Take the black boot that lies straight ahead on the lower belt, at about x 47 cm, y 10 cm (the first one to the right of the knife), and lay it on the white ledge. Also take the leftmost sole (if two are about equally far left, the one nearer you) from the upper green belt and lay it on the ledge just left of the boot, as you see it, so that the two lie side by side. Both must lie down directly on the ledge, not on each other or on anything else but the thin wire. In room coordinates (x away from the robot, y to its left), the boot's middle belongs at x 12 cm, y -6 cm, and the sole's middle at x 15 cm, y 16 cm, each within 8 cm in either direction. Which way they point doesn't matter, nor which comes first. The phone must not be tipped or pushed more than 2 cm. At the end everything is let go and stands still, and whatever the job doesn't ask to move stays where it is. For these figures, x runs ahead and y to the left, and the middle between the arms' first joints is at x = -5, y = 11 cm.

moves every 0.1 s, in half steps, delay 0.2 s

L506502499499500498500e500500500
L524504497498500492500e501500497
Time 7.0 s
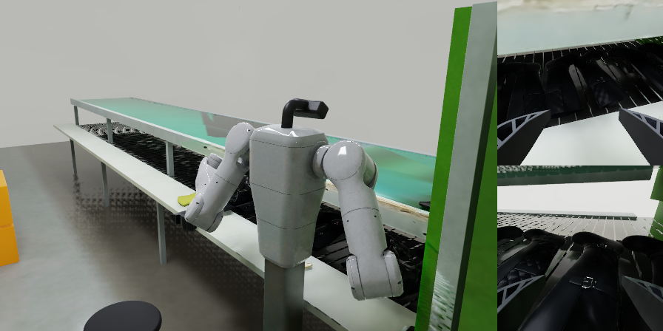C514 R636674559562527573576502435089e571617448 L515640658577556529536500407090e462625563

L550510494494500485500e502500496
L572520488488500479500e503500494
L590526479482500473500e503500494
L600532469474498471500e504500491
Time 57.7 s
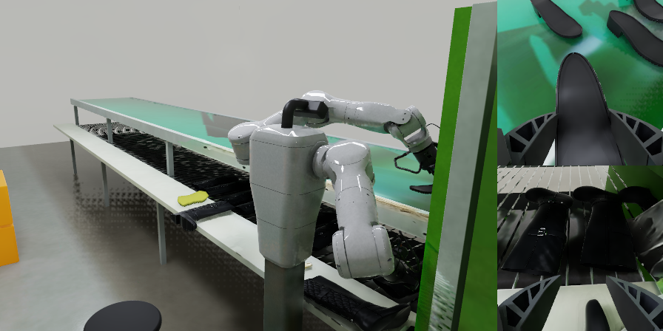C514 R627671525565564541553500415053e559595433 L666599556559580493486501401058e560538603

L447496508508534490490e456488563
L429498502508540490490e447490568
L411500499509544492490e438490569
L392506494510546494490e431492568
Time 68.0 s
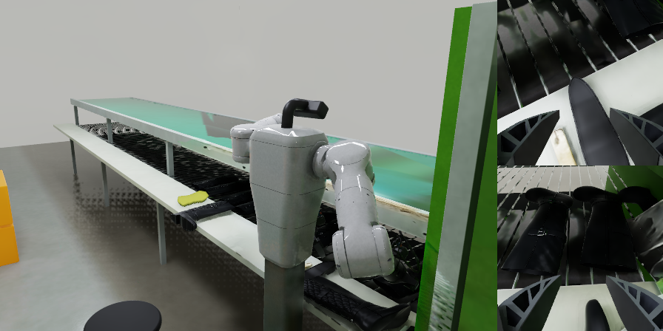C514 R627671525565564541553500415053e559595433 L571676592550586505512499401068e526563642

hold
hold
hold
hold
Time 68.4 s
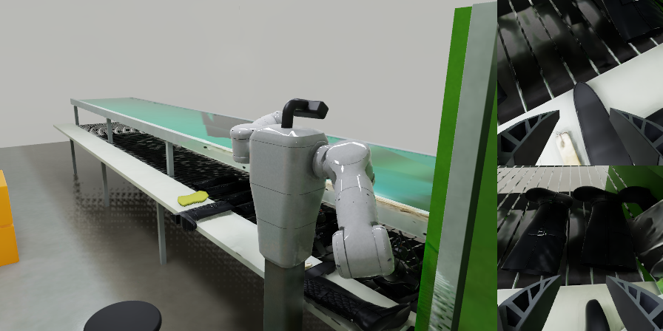C514 R627671525565564541553500415053e559595433 L572675593551586506512499401068e525561642

hold
hold
hold
hold
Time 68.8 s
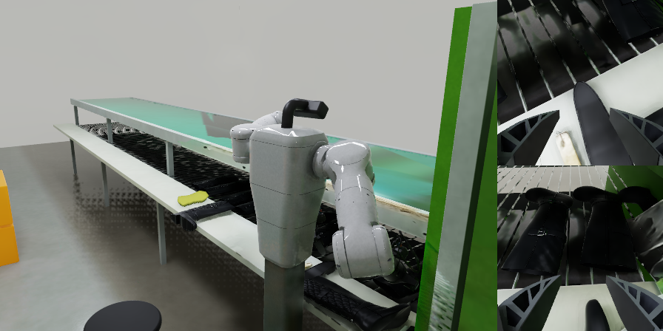C514 R627671525565564541553500415053e559595433 L572675593551586505512499401068e525561642

hold
hold
hold
hold
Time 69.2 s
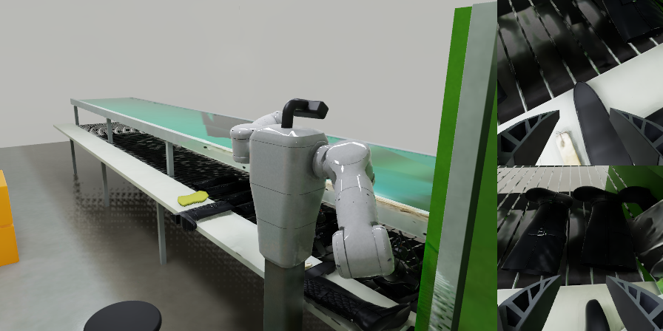C514 R627671525565564541553500415053e559595433 L572675593551586505512499401068e525561642

done
